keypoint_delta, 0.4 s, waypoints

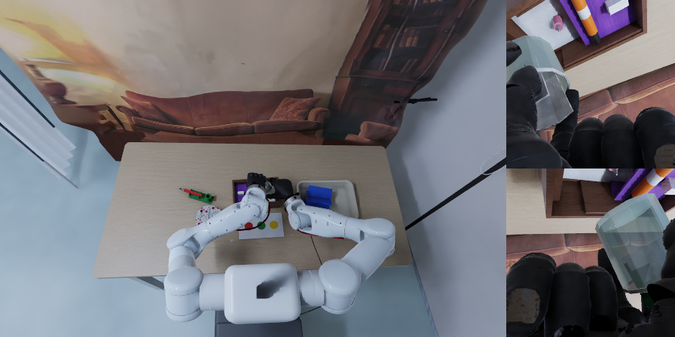R 88 1259 603, -78 59 20, -17 11 -98, 55, tips -7 -110 196, 0 -178 198, -5 -135 119, 4 -134 105, 26 -135 103. L 38 1215 595, 39 92 10, -17 -3 98, 35, tips 12 128 194, 17 176 191, -2 143 106, 14 142 90, 39 133 86. Camera 1410, 0 87 50, 100 0 0

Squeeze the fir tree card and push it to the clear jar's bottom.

R499499500498501488503499513i500500500m500500500 L500500500496500520502501482t492493503i494510505
